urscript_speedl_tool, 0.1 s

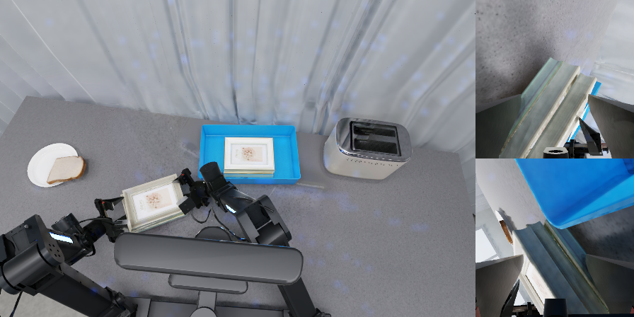R -194 942 341, -82 53 18, 41 79 -46, 72. L -384 933 266, 41 52 75, -5 -81 59, 73. Camera 1000, 1 90 44, 100 -2 0

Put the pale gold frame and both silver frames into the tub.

speedl(in_tool([-0.087, -0.147, -0.069, 0.03, -0.12, -0.01]), a=5) # right
rq_move(35) # right
speedl(in_tool([-0.063, 0.139, -0.059, 0.00, 0.00, 0.00]), a=5) # left
rq_move(35) # left
